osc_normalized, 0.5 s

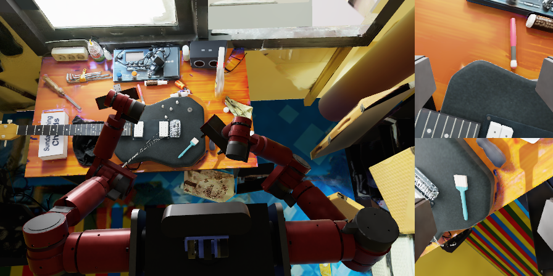R 365 -28 167, 10 31 -95, -68 -68 -29, 78. L 579 328 147, 45 12 -88, 26 -97 0, 78. Camera 8 -6 1250, 33 0 -94, -4 -100 -1

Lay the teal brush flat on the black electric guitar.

done
